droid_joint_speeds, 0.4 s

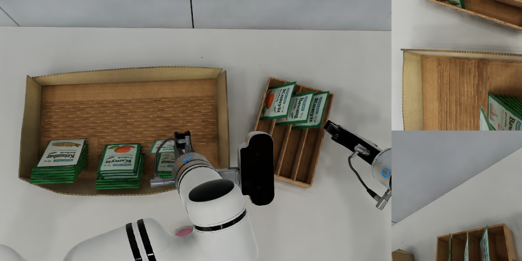R joints 21 110 -78 -79 -138 -65 198, 471 -232 118, 56 30 -77, -24 -84 -50, 21. L joints -82 -114 132 57 137 87 -167, 426 50 142, 37 20 -90, -92 -5 -39, 1. Camera 306 -3 863, 21 3 -98, 2 -100 -3

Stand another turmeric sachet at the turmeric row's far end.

[0.12, 0.04, -0.01, 0.28, -0.01, 0.17, -0.07, 0.63, 0.05, -0.08, 0.06, -0.12, 0.05, -0.13, 0.00, 1.00]
